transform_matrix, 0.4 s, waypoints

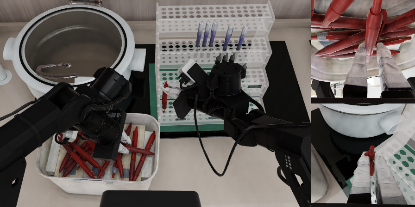R 461 -40 164, 56 74 -38, 80 -60 0, 9. L 311 55 147, 7 -37 -93, 97 -18 14, 16. Camera -1 -4 854, 52 -1 -86, 0 -100 2
right matrix: 0.226 0.799 0.557 0.461 0.299 -0.602 0.741 -0.040 0.927 -0.001 -0.375 0.164; gripper: 0.009
left matrix: 0.219 0.973 0.067 0.311 0.911 -0.179 -0.371 0.055 -0.349 0.142 -0.926 0.147; gripper: 0.016

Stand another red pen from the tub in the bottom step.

right matrix: 0.223 0.799 0.558 0.461 0.308 -0.601 0.737 -0.040 0.925 0.008 -0.380 0.160; gripper: 0.021
left matrix: 0.227 0.972 0.068 0.309 0.910 -0.187 -0.371 0.053 -0.348 0.146 -0.926 0.147; gripper: 0.000
